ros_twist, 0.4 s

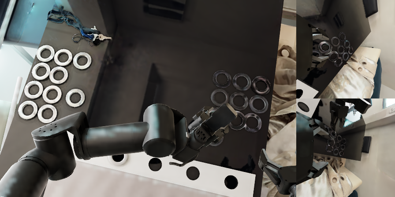R 325 -336 180, 78 21 -58, 28 -96 3, 90. L 394 -172 93, 57 -42 -71, -61 -79 -2, 61. Camera 185 3 968, 25 6 -97, 22 -98 0

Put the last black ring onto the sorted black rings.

right_twist: {linear: {x: 0.000, y: 0.000, z: 0.000}, angular: {x: 0.00, y: 0.00, z: 0.00}}
right_gripper: {position: 0.090}
left_twist: {linear: {x: -0.054, y: 0.189, z: 0.133}, angular: {x: -0.15, y: -0.25, z: 0.58}}
left_gripper: {position: 0.089}
